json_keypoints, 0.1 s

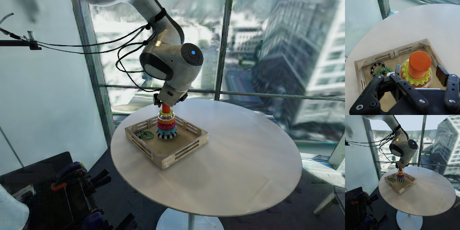R 612 112 184, 22 67 -71, 95 -32 -1, 69. Camera 207 -444 489, 55 69 -47, 78 -62 0
{"arm": {"points": [586.0, 31.3, 269.3, 570.2, 125.9, 184.5, 654.7, 97.3, 183.9]}}

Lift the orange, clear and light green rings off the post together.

{"arm": {"points": [591.9, 39.8, 263.3, 575.5, 134.2, 178.2, 660.8, 106.2, 178.0]}}
